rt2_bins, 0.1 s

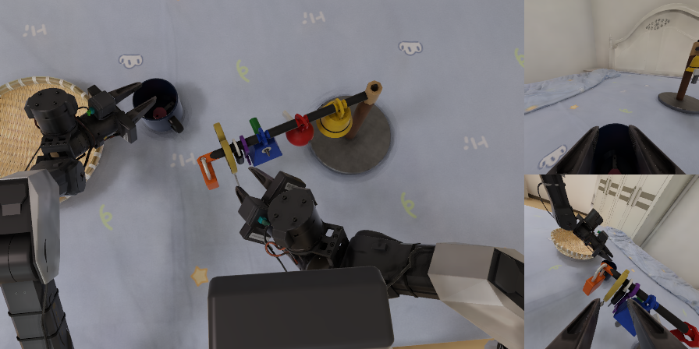R 340 40 240, 71 45 -54, 70 -58 43, 35. L 547 224 131, 62 -71 -34, -76 -65 -2, 36. Camera 168 32 1002, 23 -2 -97, -8 -100 0

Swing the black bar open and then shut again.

0 130 125 130 120 126 140 161 128 128 128 128 128 128 155
